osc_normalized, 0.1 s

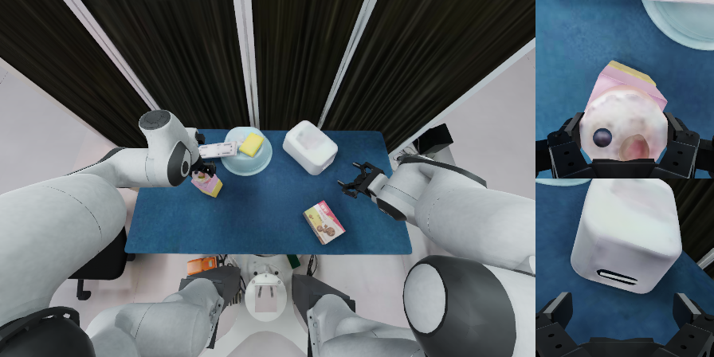R 531 -281 114, 63 50 -60, 76 -56 34, 85. L 442 293 166, -1 -1 -100, 11 -99 1, 64. Camera 191 11 858, 35 4 -93, 11 -99 0

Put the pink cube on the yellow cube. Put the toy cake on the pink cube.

[0.009, 0.007, -0.023, 0.013, 0.003, -0.008, -1.00, 0.000, 0.002, 0.000, 0.000, 0.000, 0.000, 0.43]
